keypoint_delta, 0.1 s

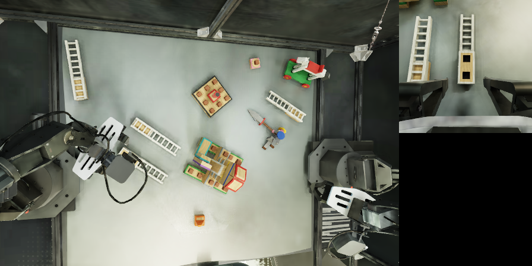R 470 516 -175, 0 100 -1, 94 0 -35, 49. L -64 660 -75, 41 87 -29, -57 -1 -82, 54. Camera 711, 24 97 -4, 97 -24 0

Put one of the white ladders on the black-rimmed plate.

R500500500495500501504500498 L507516493497500497503500503
